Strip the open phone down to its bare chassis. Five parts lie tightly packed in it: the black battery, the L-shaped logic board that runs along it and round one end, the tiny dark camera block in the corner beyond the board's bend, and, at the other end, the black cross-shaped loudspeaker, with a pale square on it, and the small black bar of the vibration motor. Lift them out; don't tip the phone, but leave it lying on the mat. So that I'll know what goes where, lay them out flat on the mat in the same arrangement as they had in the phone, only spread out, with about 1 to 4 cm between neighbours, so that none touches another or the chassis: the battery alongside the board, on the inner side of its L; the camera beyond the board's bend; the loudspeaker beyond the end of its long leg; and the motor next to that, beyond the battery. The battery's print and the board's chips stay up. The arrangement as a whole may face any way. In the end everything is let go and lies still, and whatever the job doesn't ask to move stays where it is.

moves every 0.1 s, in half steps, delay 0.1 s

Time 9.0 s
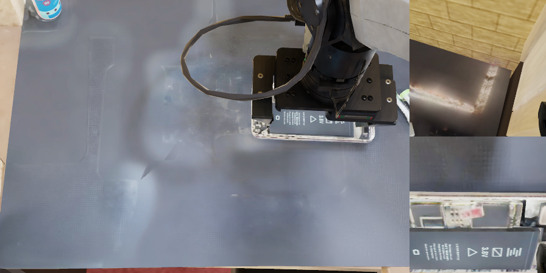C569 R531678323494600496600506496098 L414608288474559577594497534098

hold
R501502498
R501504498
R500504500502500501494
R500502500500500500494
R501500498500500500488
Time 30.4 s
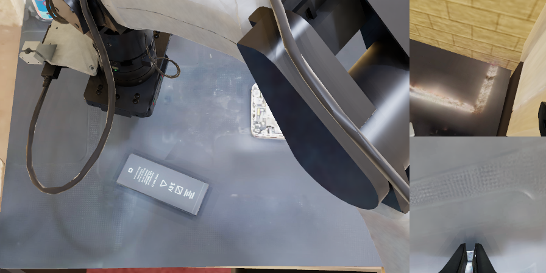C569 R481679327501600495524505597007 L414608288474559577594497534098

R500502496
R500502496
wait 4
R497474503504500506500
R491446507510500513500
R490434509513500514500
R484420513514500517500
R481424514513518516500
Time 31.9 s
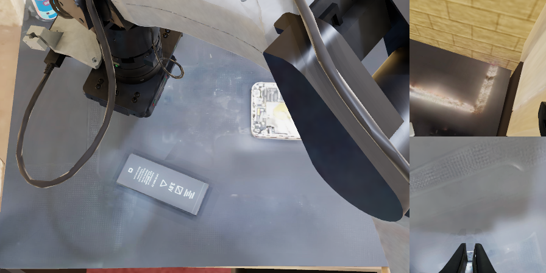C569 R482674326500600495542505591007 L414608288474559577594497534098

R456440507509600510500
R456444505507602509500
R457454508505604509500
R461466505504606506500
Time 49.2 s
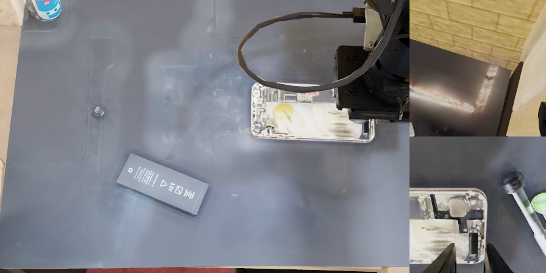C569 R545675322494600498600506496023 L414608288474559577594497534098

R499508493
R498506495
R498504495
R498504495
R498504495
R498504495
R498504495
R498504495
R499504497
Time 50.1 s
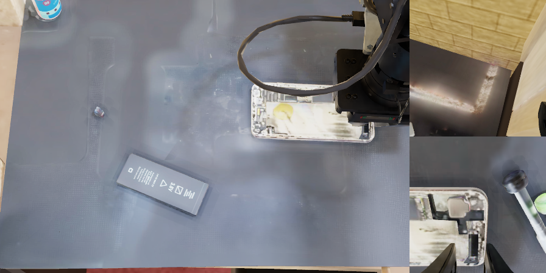C569 R545676322494600498600506496023 L414608288474559577594497534098

hold
hold
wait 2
R500500500500498500489
R501500498500498500489
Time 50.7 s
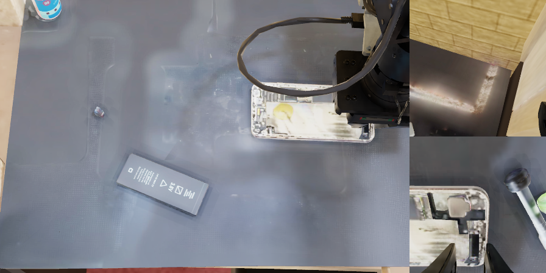C569 R545677321493600497600506496023 L414608288474559577594497534098

R501502498500500500495
hold
R500502500
hold
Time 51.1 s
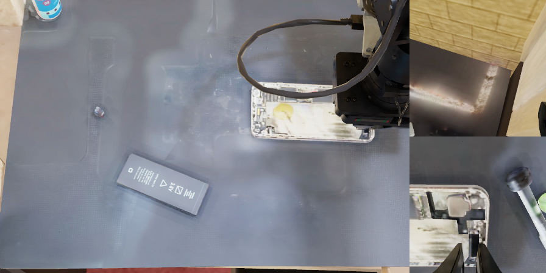C569 R545677321493600497600506496012 L414608288474559577594497534098

R500504500
R500504500
R500506500
R500506500
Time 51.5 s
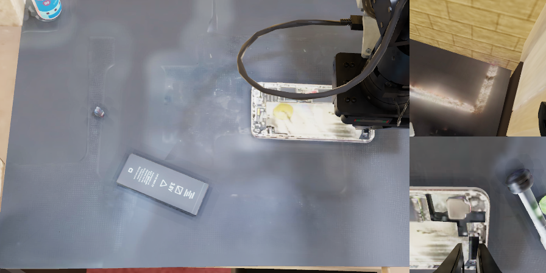C569 R545678321493600497600506496012 L414608288474559577594497534098

R500506500
R501508498
R501506498
R501506498
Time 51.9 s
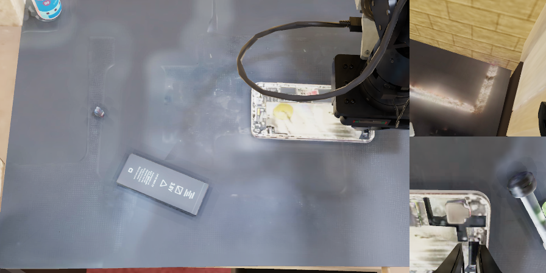C569 R545679321493600497600506496012 L414608288474559577594497534098

R500502500
R500500500
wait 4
R502500501
R504500500
R504500500500500500495
R502500501500500500495
R500500500500498500495
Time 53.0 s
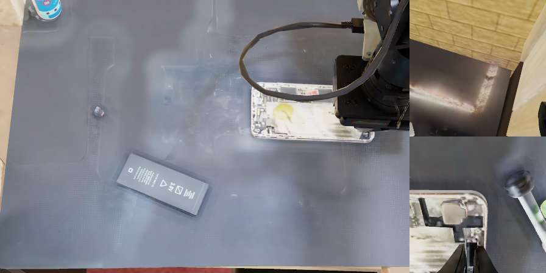C569 R546679321493600497600507495008 L414608288474559577594497534098

R500500500500498500495
R498486506506498501495
R497474512513498501504
R497460516519498502500
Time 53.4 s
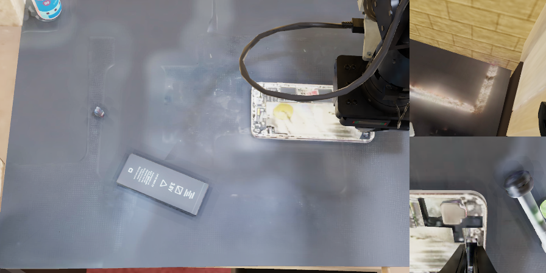C569 R546679321493600497600507496008 L414608288474559577594497534098

R495448522525498502500
R481444505519504502500
R465446485508508501500
R435454459500516500500
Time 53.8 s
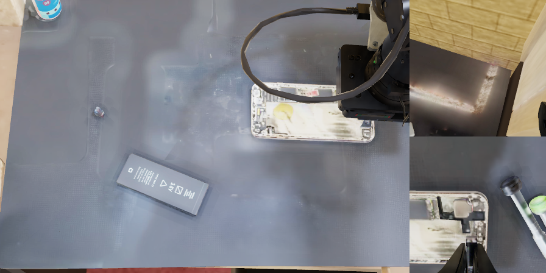C569 R545673322492600505600508496008 L414608288474559577594497534098

R410456451500524500500
R396460447502532501500
R396464447504540502500
R396468449504544500500
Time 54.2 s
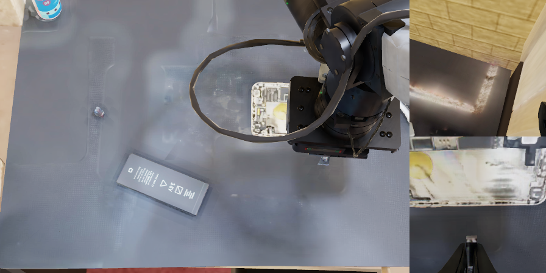C569 R530670310493600498599507492008 L414608288474559577594497534098

R395472446503546499500
R395486446502548501500
R396502443498548499500
R430520466499540502500
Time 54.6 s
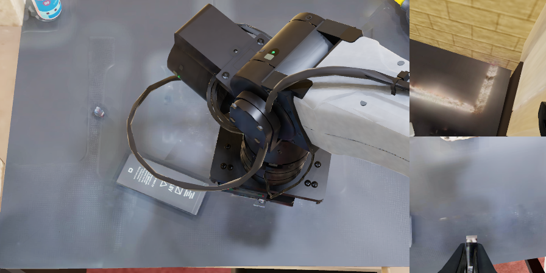C569 R516669300495600496598504480008 L414608288474559577594497534098

R454528496503532503500
R481530509503522503500
R497534501501512498500
R503530497499506497500
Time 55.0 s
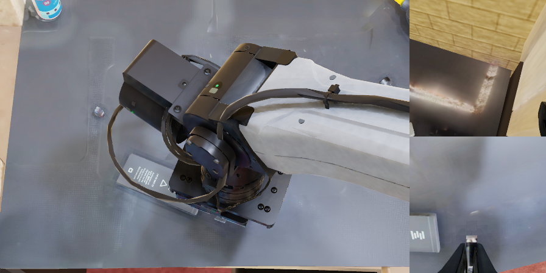C569 R507675297493600497593505464008 L414608288474559577594497534098

R503524499
R503516499
R503512497
R503506499
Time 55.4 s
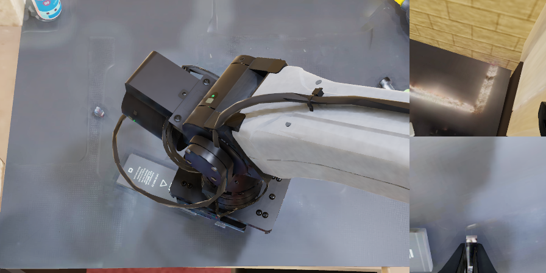C569 R507679296494600497593505463008 L414608288474559577594497534098

hold
hold
hold
R500500500503502499514
R500498500503502499509
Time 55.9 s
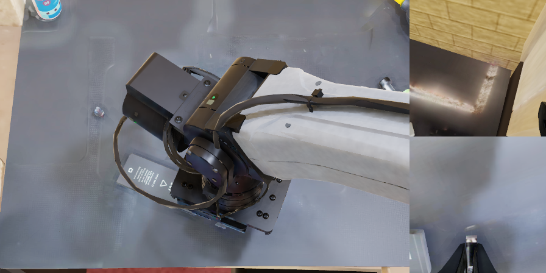C569 R508679296494600497593505463010 L414608288474559577594497534098

R494488504507502505500
R491476507509502510500
R487462510513502514500
R484450513516502520500
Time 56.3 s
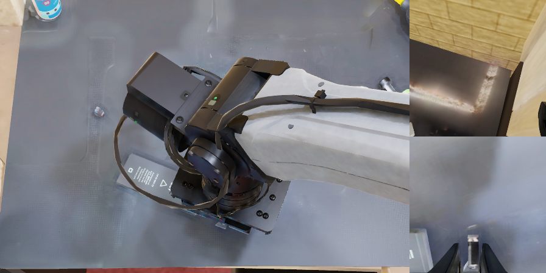C569 R507678297492600498593507463017 L414608288474559577594497534098

R502448520512496514500
R526450526507488505500
R557454546504476500500
R569454568508466501500
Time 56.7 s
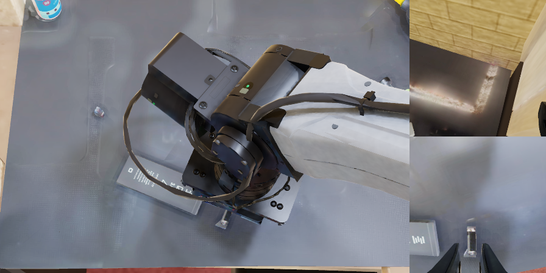C569 R511673299489599500592510463017 L414608288474559577594497534098

R574456582510456502500
R578462583510450502500
R582468583509446499500
R584476584507444499500
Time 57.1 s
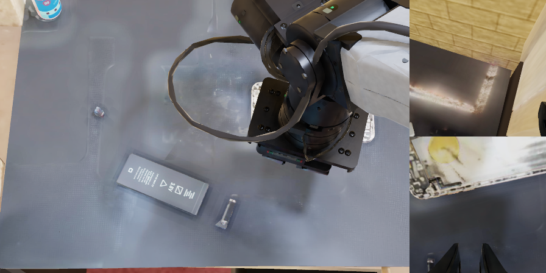C569 R526670310490599498596509474017 L414608288474559577594497534098

R585492580506442496500
R586504578505442493500
R558514557506454496500
R531520544508468497500
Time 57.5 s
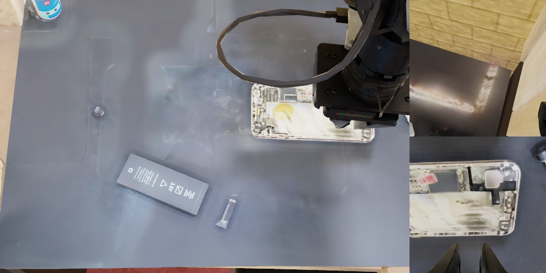C569 R540672320491599494599508494017 L414608288474559577594497534098

R514518528508482497500
R511520515504490495500
R510514507502494494500
R509508499501498494500
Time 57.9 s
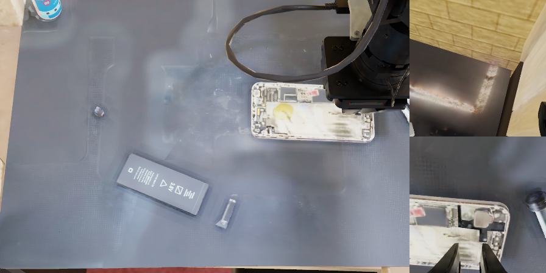C569 R542675325491600496600509503017 L414608288474559577594497534098

R509502499
R510500502
R508500501
R508500501
R508500501
R508500501
R508500501
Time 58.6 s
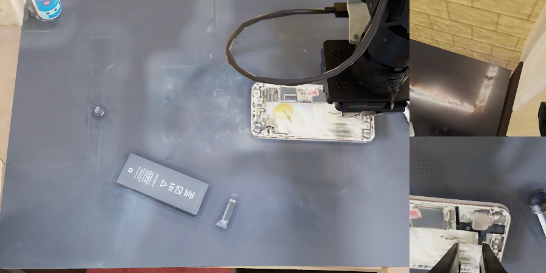C569 R542676324491600496600509504017 L414608288474559577594497534098

R507498503
R504498502
hold
hold
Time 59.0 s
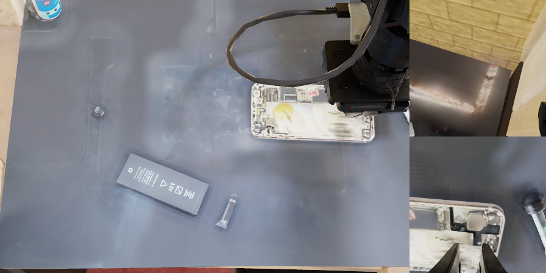C569 R543676325493600496600507504017 L414608288474559577594497534098

hold
R504502500
R507506499
R505510498
R503512497
R503512499
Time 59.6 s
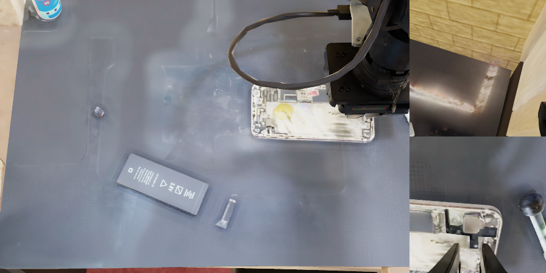C569 R543677325493600497600507504017 L414608288474559577594497534098

R503512499
R503510499
R503506497
R503504497
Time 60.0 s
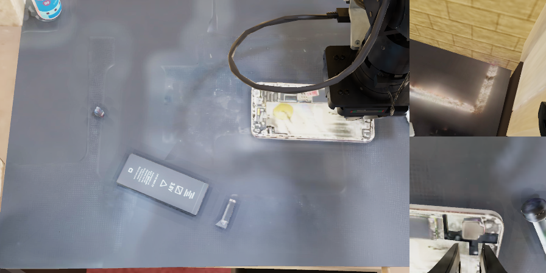C569 R543679325493600497600507504017 L414608288474559577594497534098

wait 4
R502502501
R502502501499498502494
R501502503499498502494
R497500501499498502492
R496500500499500502493
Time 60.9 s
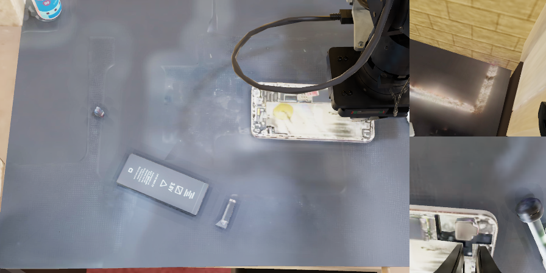C569 R545679324494600497600506504009 L414608288474559577594497534098

R494488504506500502495
R492476508511500505500
R492462514517500505500
R490450518523500508500
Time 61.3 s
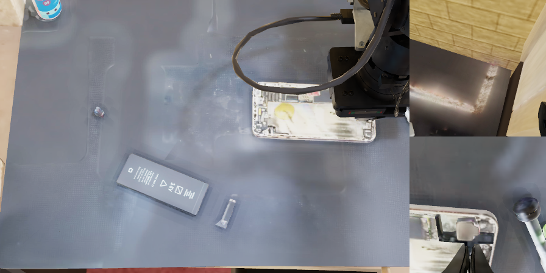C569 R545679324494600497600506504004 L414608288474559577594497534098

R469444502517506505504
R449444482507512505500
R410450457498522504500
R381452452498532504500
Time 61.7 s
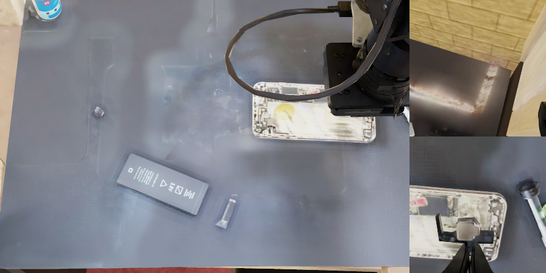C569 R541672322494600502600506503004 L414608288474559577594497534098

R362456452500542504500
R361462449500550504500
R362480446498554504500
R364500442495556502500
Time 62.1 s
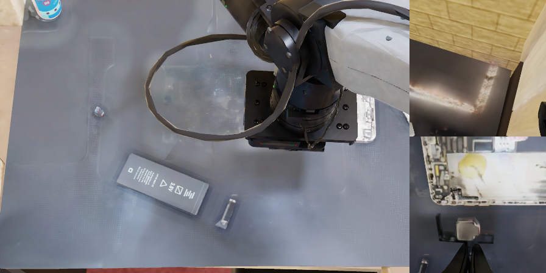C569 R520669311495600498600505493004 L414608288474559577594497534098

R408522465495548502500
R447532491498538506500
R474530504499526506500
R490534498498516504500
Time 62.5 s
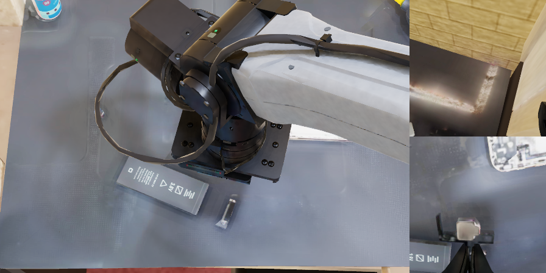C569 R508673306495600498597504476004 L414608288474559577594497534098

R497532492496510500500
R499526491496506500500
R497518492
R497512492
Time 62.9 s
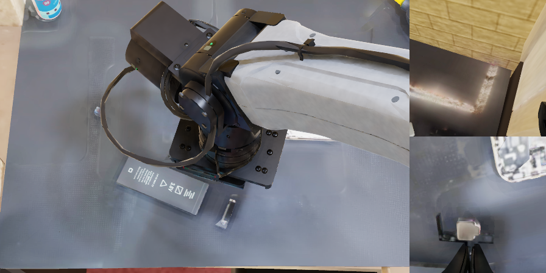C569 R507678307494600499596505471004 L414608288474559577594497534098

R496506494
R496504494
R496502494
R496502494
R496502494
R496502494
R496502494
R496502494
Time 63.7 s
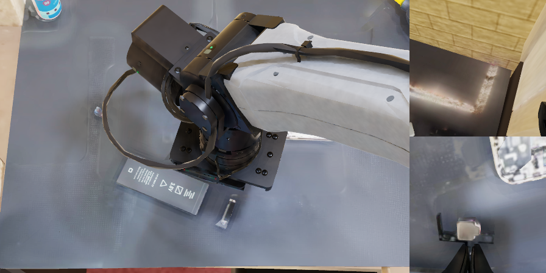C569 R507679307495600499595505471004 L414608288474559577594497534098

R496502494
R498502495
R497502497
R497502497
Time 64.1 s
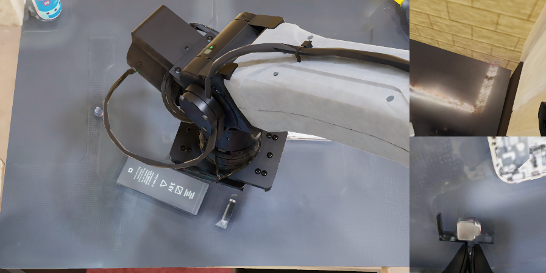C569 R507679307494600499595505469004 L414608288474559577594497534098

R497502497
R497502497
R497502497
R497502497
R497502497
R499502497
R499502497
R498498499499500502514
R499492502499500502512
R494480504502500505507
R492468509507500509500
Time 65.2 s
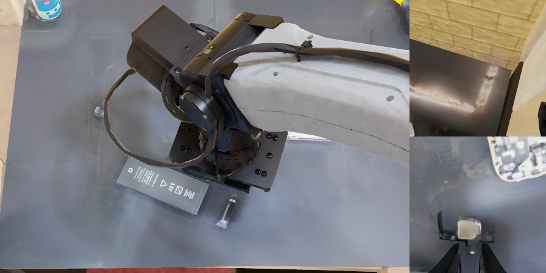C569 R507679307494600498595505469016 L414608288474559577594497534098

R486454513513500514500
R484442517518500519500
R505432530514492513540
R528430540507484505540
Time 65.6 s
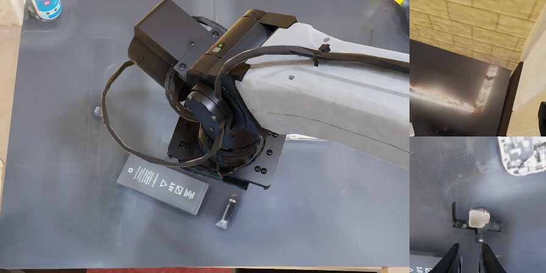C569 R506675307489599501595511469027 L414608288474559577594497534098

R561436572504472500540
R573438603506458501540
R589460612507448499530
R594486612504442495511
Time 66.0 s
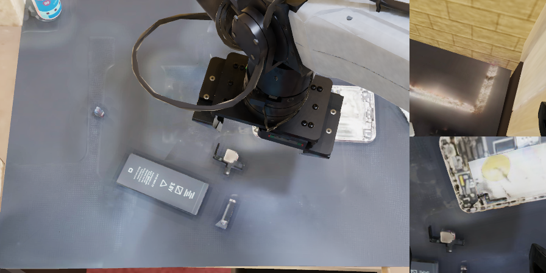C569 R518669317491600497596508475092 L414608288474559577594497534098

R564514575504452495500
R532524548505466498500
R512522529507478499500
R513524516505488498500
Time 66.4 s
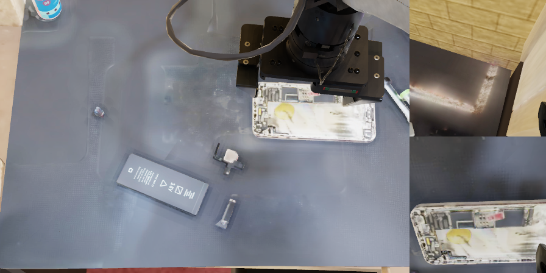C569 R527673328492600495599508491098 L414608288474559577594497534098

R514516508503494497500
R514506504502496496500
R509498504
R508496506
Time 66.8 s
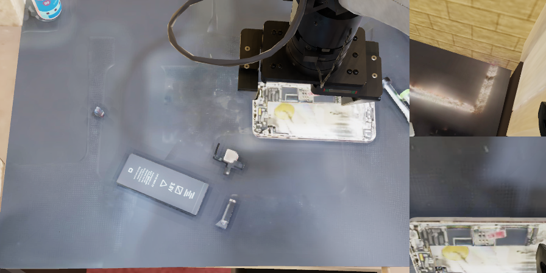C569 R527676329492600495600508494098 L414608288474559577594497534098

R508496506
R508496506
R508496506
R508496506
R508496506
R507496505
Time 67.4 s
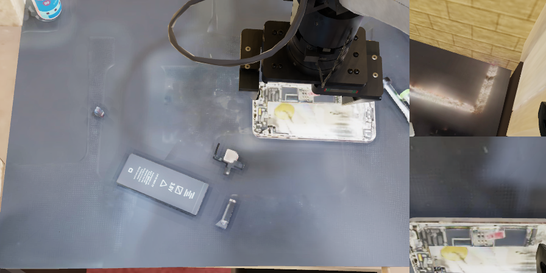C569 R527676329492600495600508495098 L414608288474559577594497534098

R505496504
R503496503
R501496503
R499496502
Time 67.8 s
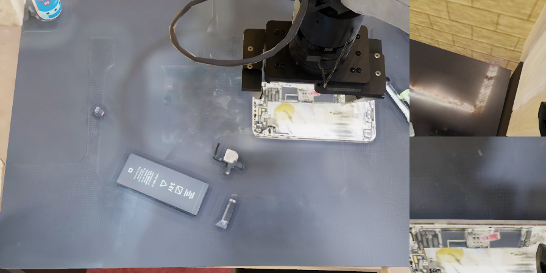C569 R528676329493600496600507496098 L414608288474559577594497534098

R499496502
R499496502
R499496502
R499496502
R499496502
R499496502
R497496501
R502502501
R504508502
R504508500
R504512495
R503514493
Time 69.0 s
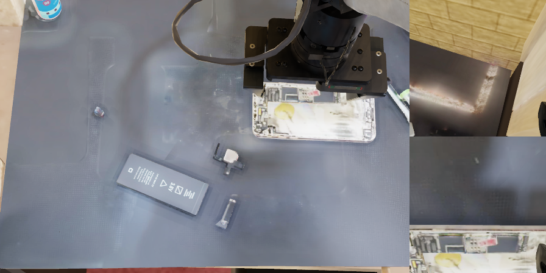C569 R529676330493600497600507495098 L414608288474559577594497534098

R501516494
R501518492
R501516492
R502514490
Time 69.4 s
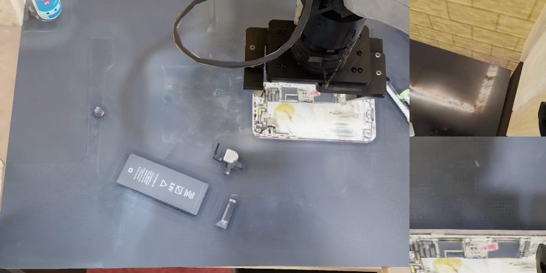C569 R529677330493600498600507495098 L414608288474559577594497534098

R501512492
R501512492
R501512492
R501512492
R501512492
R501512492
R501510492
R501510494
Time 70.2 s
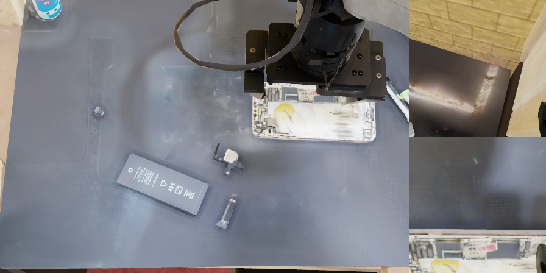C569 R529678330493600498600507495098 L414608288474559577594497534098

R500506496
R499504497
R499504497
R499504497
R499504497
R499504497
R499504497
hold
